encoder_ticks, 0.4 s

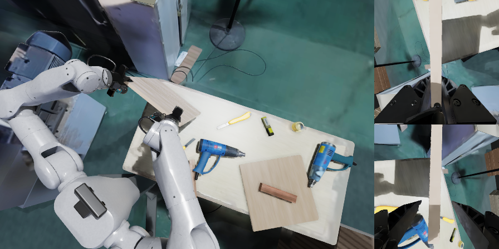R joints 46 -68 -28 -102 73 44 28, 441 56 288, 44 29 -85, 87 9 48, 67. L joints 133 9 -156 -115 -7 37 -80, 413 313 290, 48 -3 -88, -88 -8 -48, 16. Camera 345 -118 1068, 14 14 -98, 70 -71 0
2566,1274,1727,885,2873,2546,2367,67,3566,2146,274,736,1966,2474,1135,16

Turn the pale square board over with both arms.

2567,1270,1726,884,2873,2547,2363,25,3566,2146,274,736,1966,2474,1135,0
